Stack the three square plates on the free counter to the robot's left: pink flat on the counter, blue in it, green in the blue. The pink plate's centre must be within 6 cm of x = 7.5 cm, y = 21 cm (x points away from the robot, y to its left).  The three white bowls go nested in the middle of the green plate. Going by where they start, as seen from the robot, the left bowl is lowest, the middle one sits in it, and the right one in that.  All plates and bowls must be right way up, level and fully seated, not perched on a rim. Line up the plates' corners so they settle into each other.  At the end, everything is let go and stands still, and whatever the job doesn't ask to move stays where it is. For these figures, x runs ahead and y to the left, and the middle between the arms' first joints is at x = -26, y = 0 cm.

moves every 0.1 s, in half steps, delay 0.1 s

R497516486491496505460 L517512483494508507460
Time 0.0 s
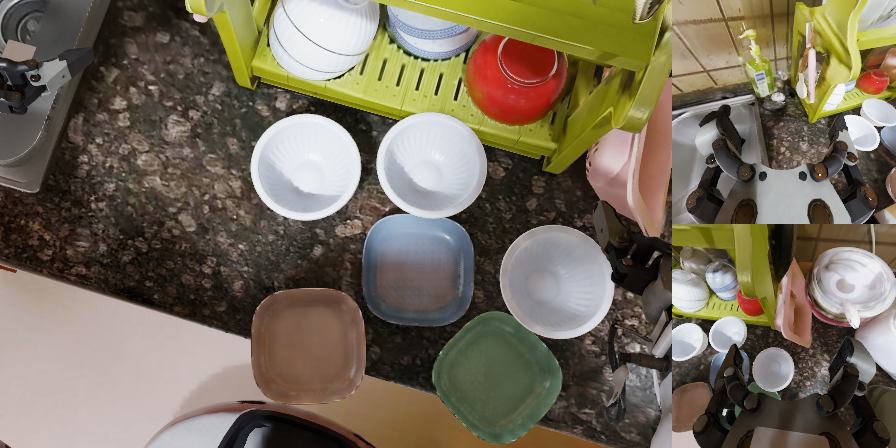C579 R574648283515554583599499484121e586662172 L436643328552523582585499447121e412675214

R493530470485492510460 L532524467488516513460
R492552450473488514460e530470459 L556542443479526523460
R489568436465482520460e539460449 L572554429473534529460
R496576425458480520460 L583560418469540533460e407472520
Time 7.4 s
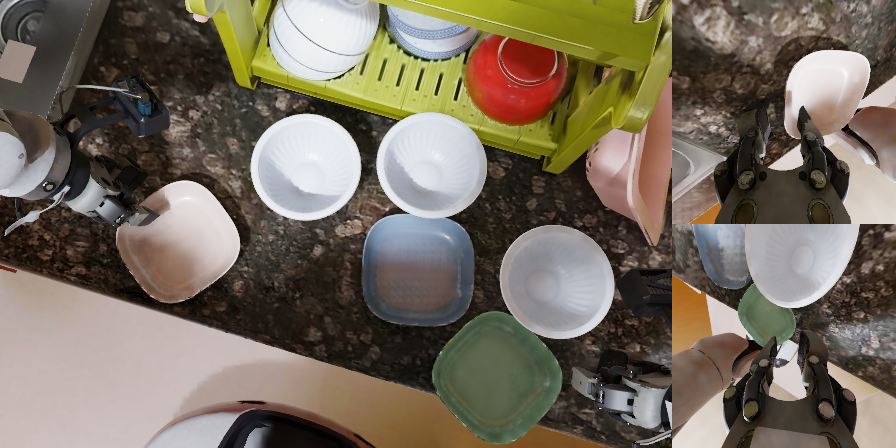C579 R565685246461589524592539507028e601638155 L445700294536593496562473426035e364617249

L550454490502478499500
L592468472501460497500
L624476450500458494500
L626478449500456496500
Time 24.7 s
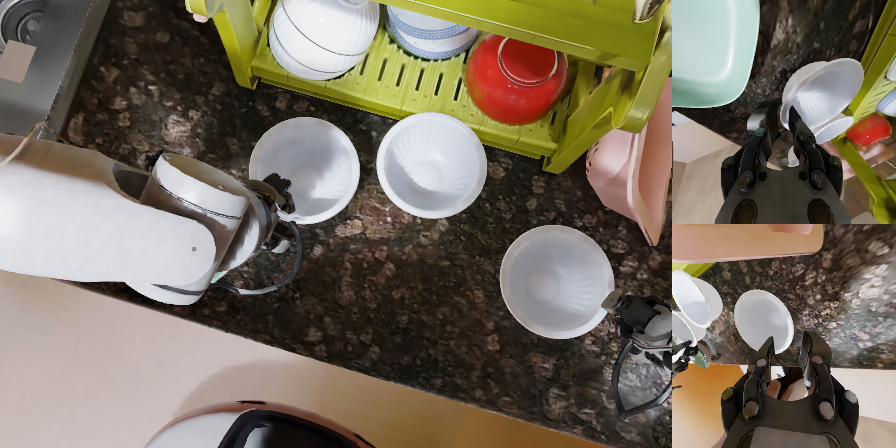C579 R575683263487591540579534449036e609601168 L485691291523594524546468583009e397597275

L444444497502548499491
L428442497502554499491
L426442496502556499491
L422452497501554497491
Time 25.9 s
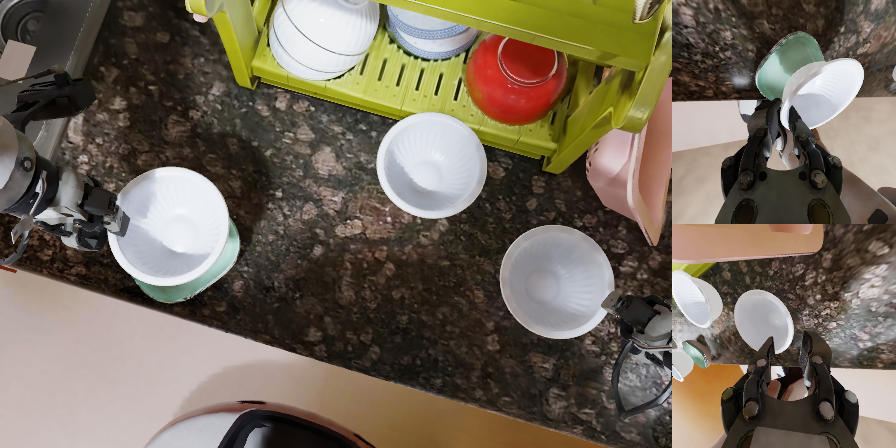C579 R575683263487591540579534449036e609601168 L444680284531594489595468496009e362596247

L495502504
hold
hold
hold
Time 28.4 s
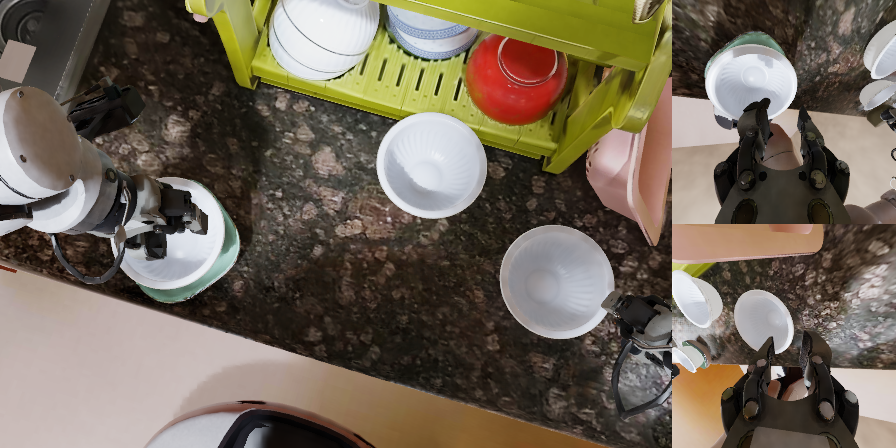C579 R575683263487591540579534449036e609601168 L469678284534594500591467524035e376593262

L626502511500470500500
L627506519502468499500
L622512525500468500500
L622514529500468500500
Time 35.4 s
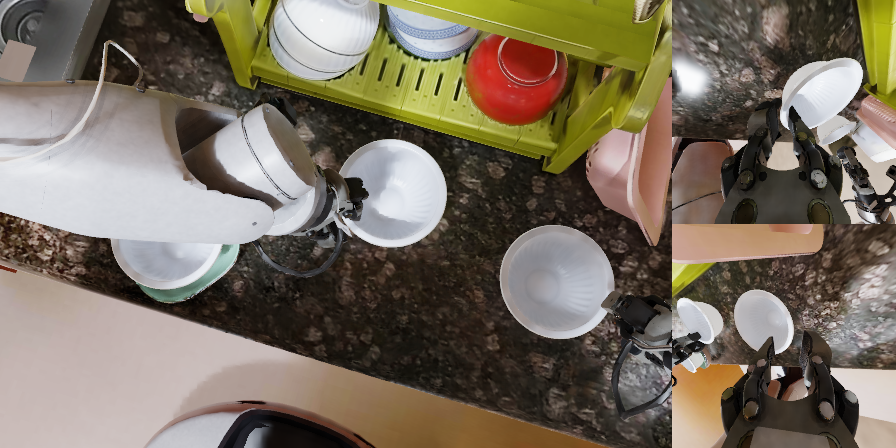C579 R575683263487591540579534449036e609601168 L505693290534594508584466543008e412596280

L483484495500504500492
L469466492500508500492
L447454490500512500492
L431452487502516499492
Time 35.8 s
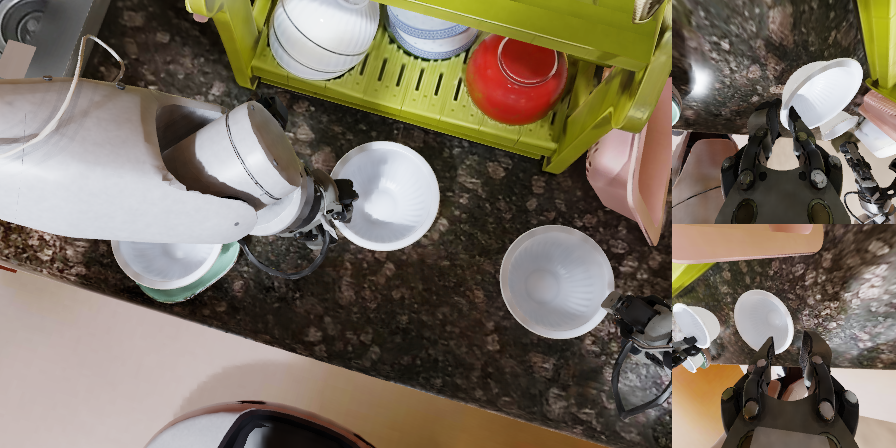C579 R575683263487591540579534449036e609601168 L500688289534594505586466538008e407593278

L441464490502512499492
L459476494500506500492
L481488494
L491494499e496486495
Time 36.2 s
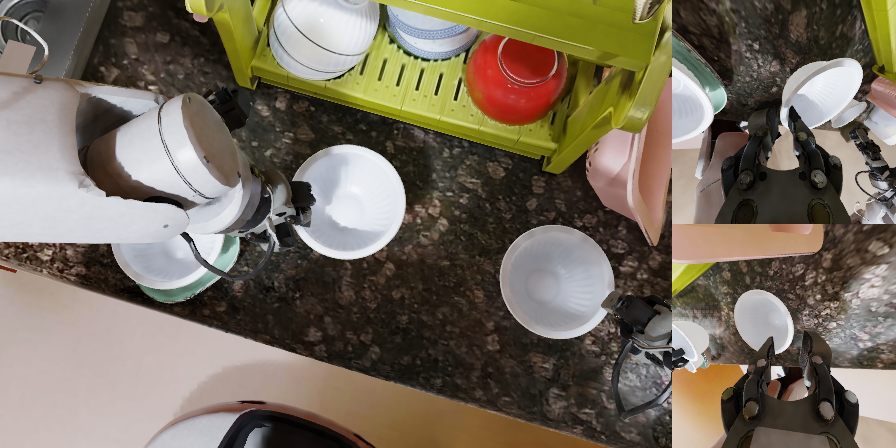C579 R575683263487591540579534449036e609601168 L491683287535594504588466533008e398590275

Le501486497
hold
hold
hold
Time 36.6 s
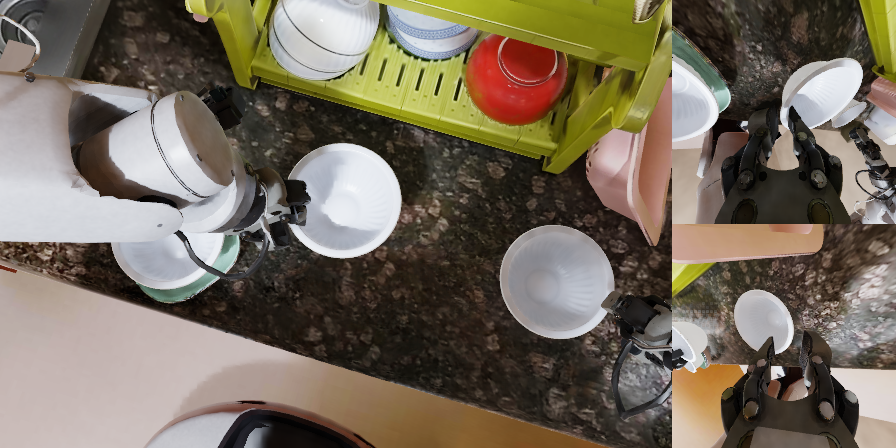C579 R575683263487591540579534449036e609601168 L491682287534594504588466533008e396588274

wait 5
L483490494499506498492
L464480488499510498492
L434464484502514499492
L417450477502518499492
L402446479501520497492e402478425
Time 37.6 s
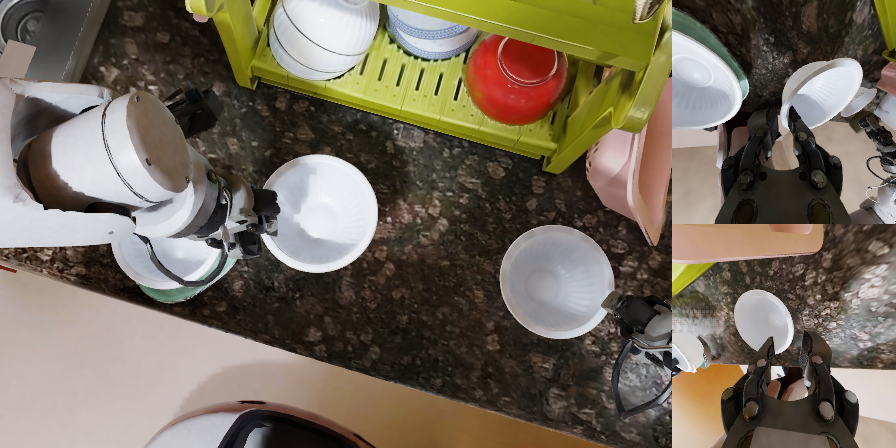C579 R575683263487591540579534449036e609601168 L479676282535594499591466522008e385586267

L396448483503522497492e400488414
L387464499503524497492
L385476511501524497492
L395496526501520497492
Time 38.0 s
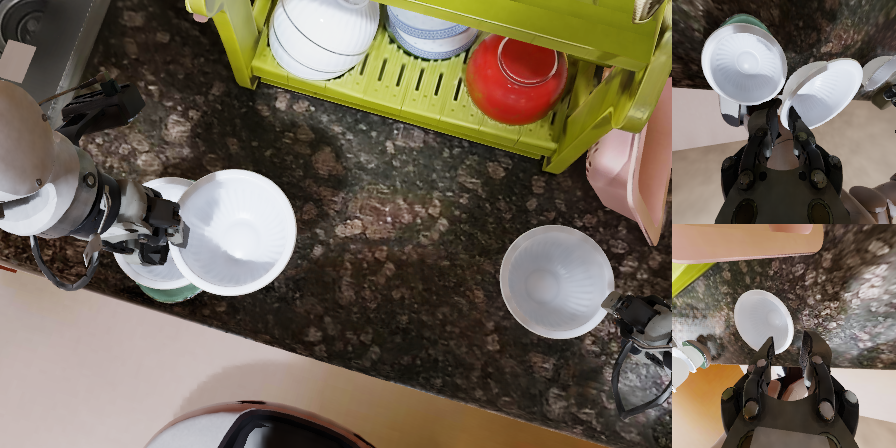C579 R575683263487591540579534449036e609601168 L457669280535593492594465504008e368587252

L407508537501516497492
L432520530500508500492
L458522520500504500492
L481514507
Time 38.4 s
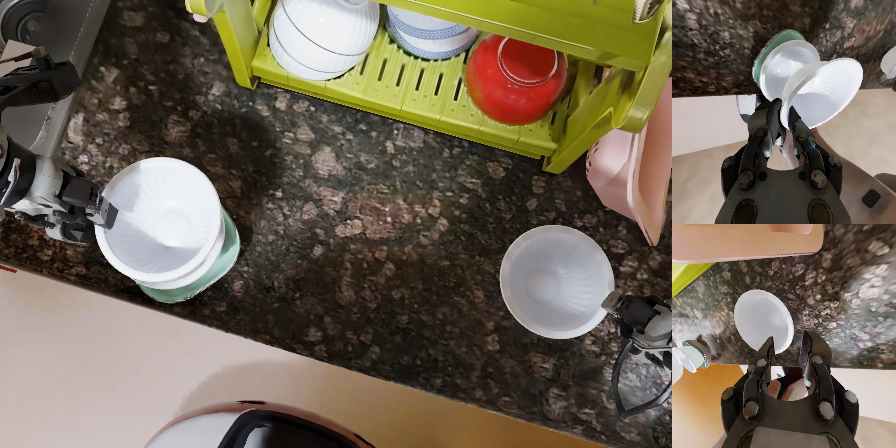C579 R575683263487591540579534449036e609601168 L443672285535593490593464494008e361592244

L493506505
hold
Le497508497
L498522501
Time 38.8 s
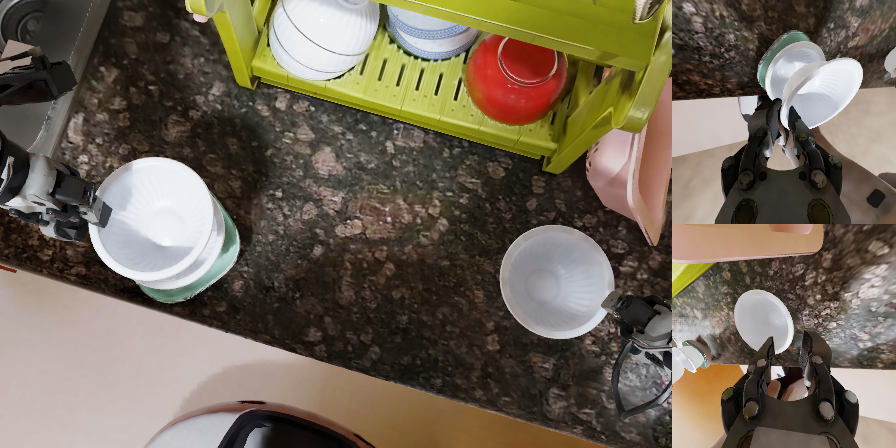C579 R575683263487591540579534449036e609601168 L443672285535593490593464494008e360593244

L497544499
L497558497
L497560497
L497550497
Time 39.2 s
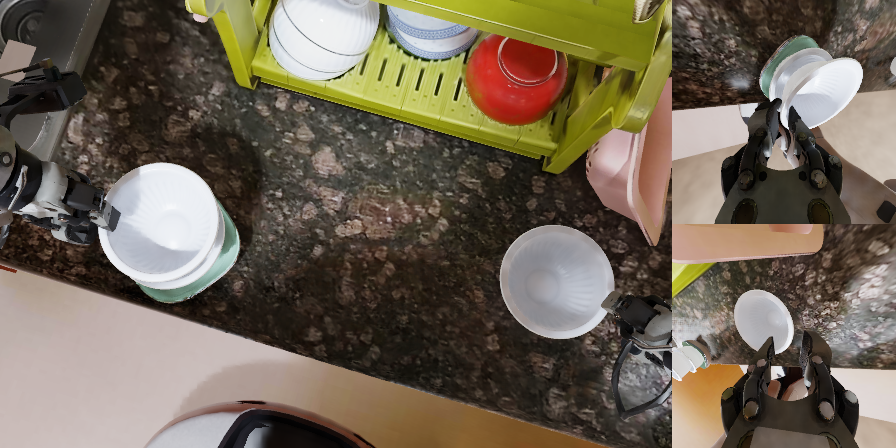C579 R575683263487591540579534449036e609601168 L443682286536593490593463494008e361594245

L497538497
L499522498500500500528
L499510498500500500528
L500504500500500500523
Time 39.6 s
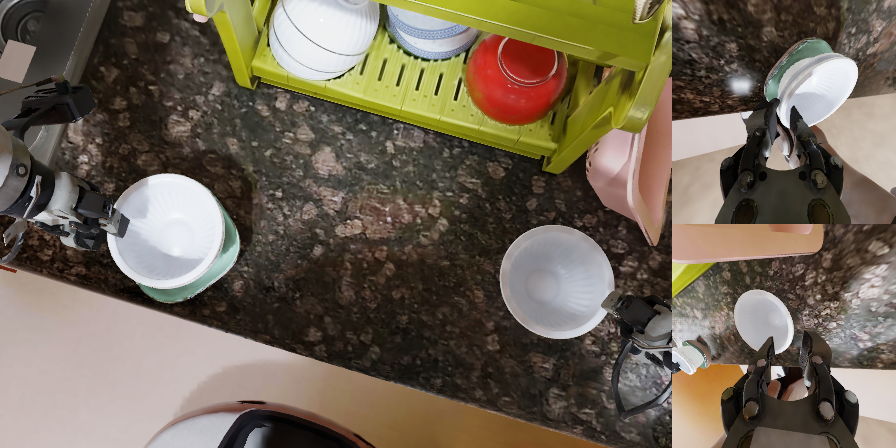C579 R575683263487591540579534449036e609601168 L442686285536593490593464495030e363594247

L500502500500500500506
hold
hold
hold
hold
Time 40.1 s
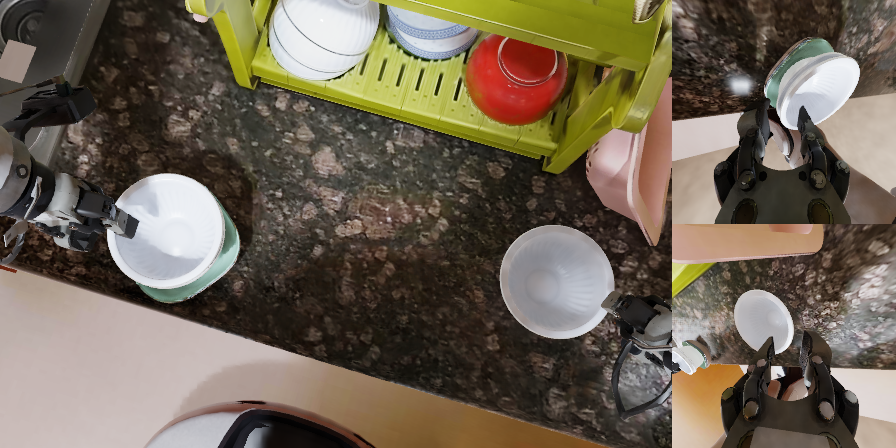C579 R575683263487591540579534449036e609601168 L442687285536593490593464495035e362594247

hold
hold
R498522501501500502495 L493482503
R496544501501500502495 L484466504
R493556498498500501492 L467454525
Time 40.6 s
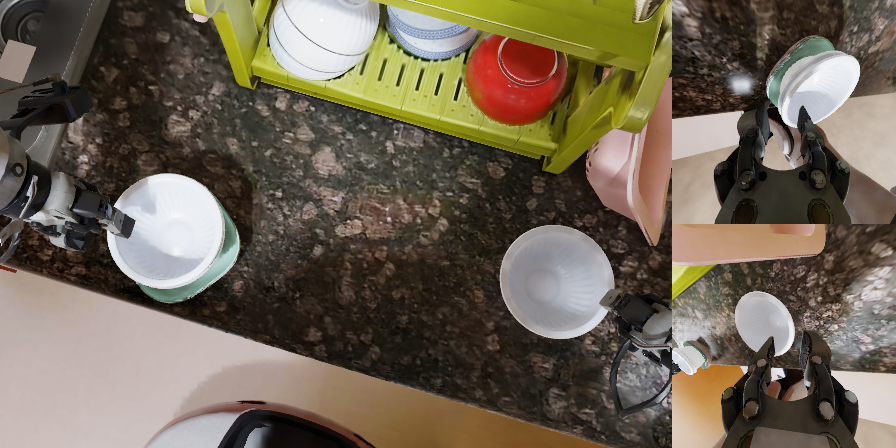C579 R574686264487590541579535449033e609601169 L441684285535593489593464495035e361594246

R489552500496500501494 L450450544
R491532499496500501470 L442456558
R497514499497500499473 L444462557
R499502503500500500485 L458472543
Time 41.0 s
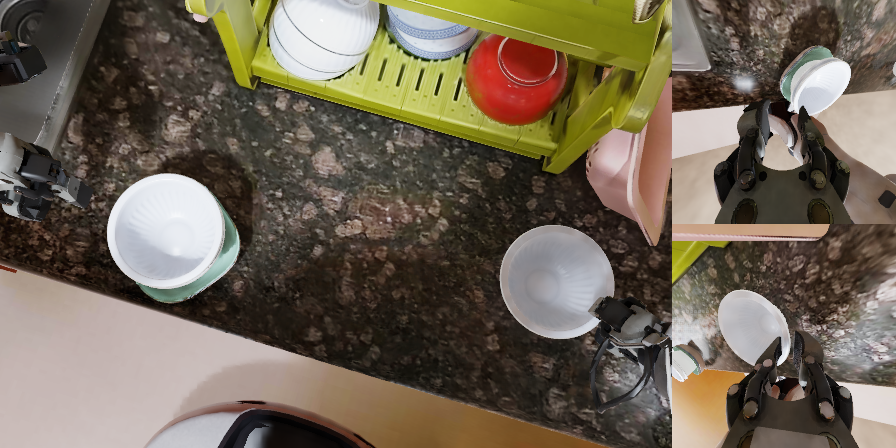C579 R573693264486591540578534448009e609601173 L430676294536593489593464494035e359596242

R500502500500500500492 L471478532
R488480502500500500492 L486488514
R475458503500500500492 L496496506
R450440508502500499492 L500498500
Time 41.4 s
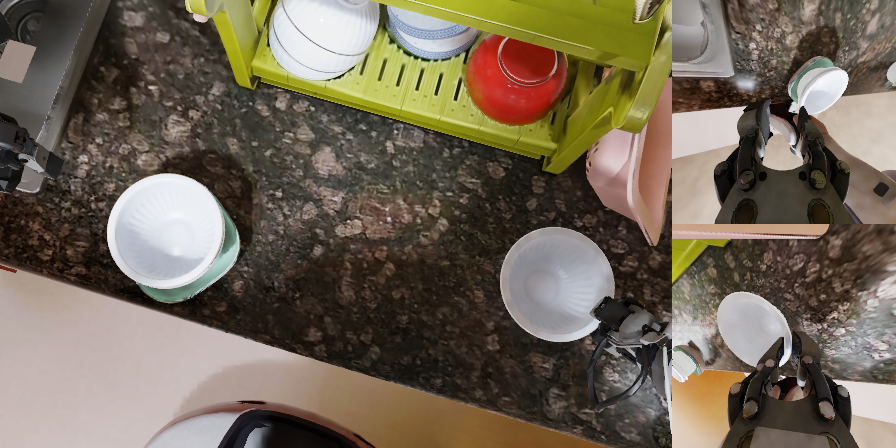C579 R571690264487591539578534447009e609601174 L426673298536593490593464495035e359596241

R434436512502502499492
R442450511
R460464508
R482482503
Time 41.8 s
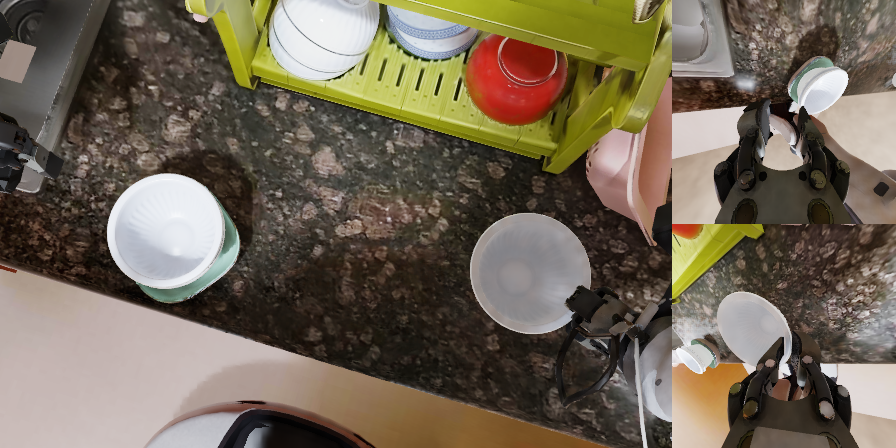C579 R561681265487591539577534446009e609598176 L426673298536593490593464495035e359596241

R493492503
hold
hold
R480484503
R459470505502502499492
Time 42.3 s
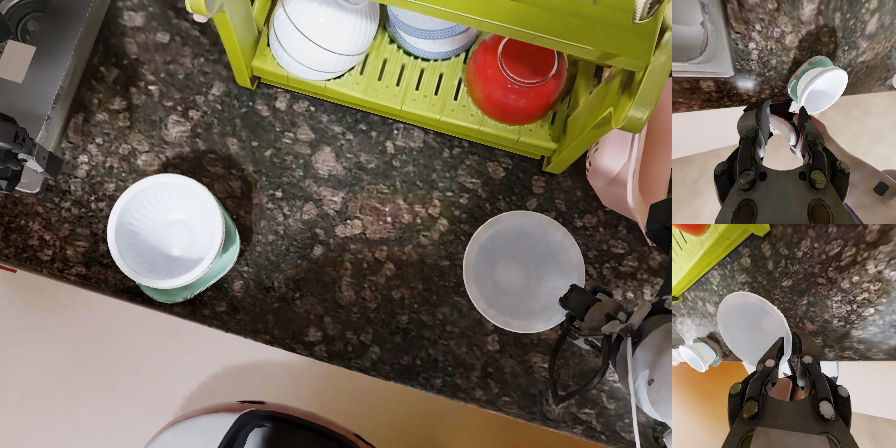C579 R559679265488591539577534446009e608597179 L426673298536593490593464495035e359596241

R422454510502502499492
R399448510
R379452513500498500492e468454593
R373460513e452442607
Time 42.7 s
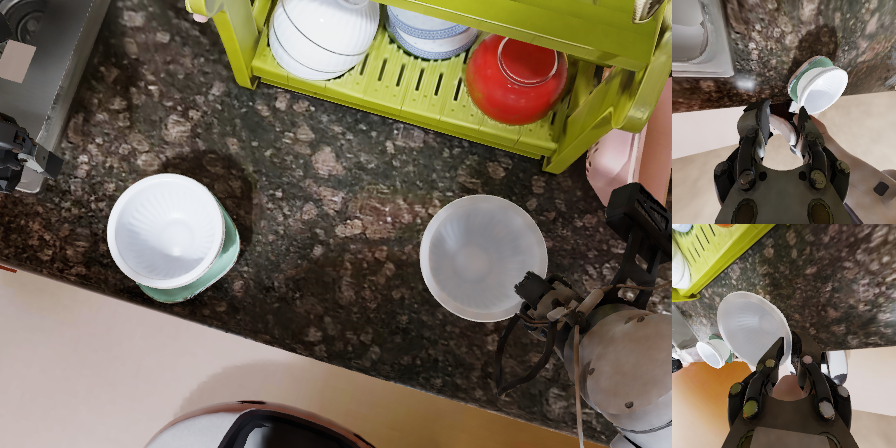C579 R542670267488591540574535443009e604592190 L426673298536593490593464495035e359596241

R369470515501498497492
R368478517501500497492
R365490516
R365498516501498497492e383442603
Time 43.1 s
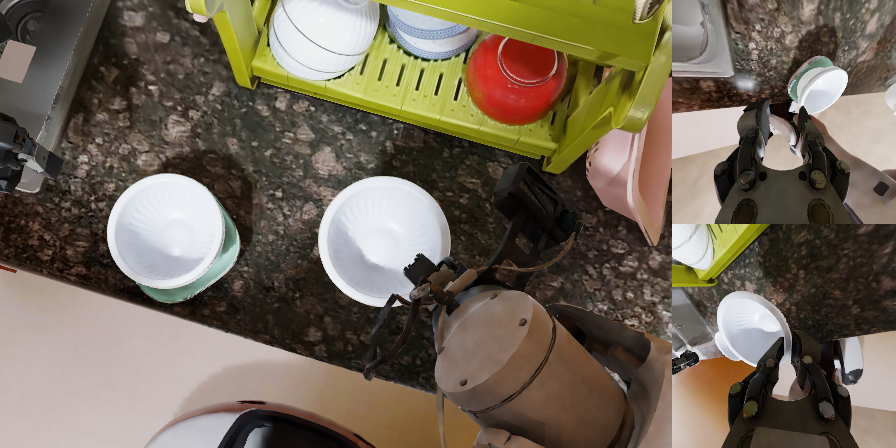C579 R516665271489591540573534441009e590582211 L426673298536593490593464495035e359596241

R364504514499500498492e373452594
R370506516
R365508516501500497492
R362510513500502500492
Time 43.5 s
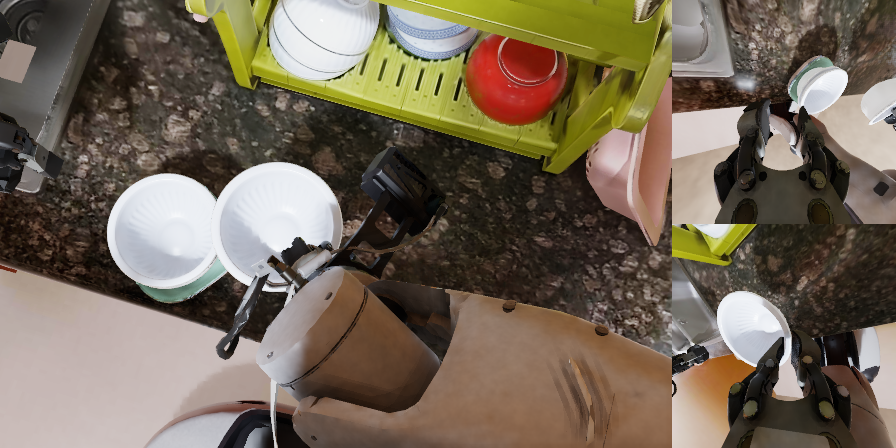C579 R491666274491591540572534439009e567576228 L426673298536593490593464495035e359596241

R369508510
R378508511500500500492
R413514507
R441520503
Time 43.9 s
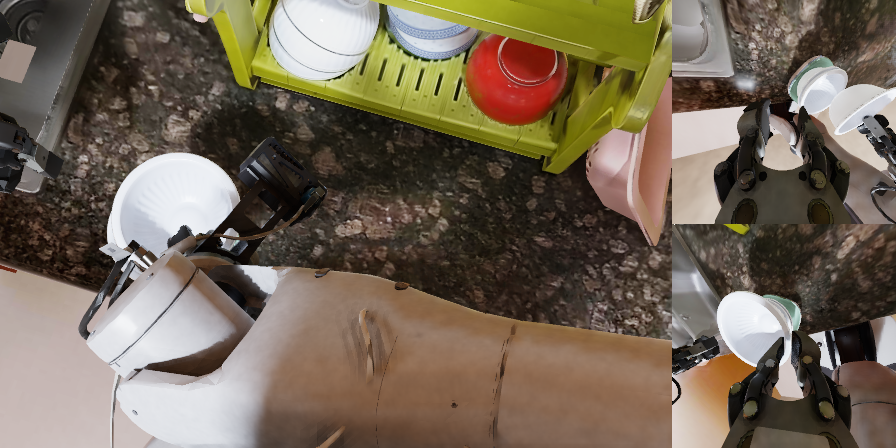C579 R468668276491591540571534439009e548578235 L426673298536593490593464495035e359596241

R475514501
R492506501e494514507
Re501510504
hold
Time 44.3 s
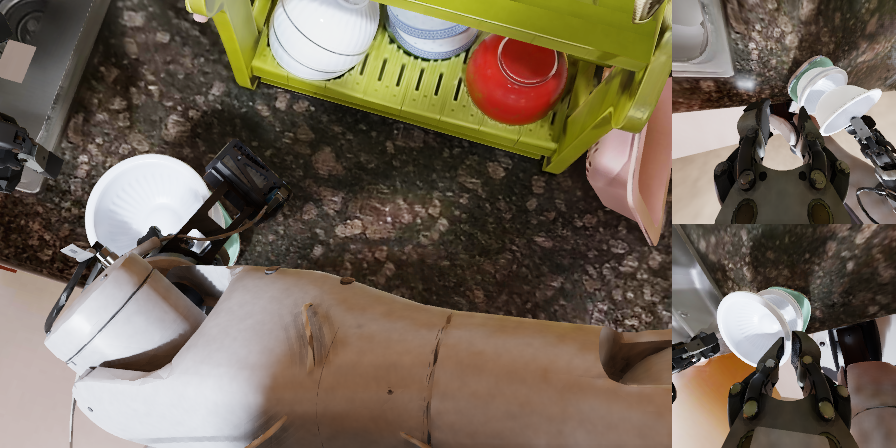C579 R465670276491591540571534439009e543580237 L426673298536593490593464495035e359596241

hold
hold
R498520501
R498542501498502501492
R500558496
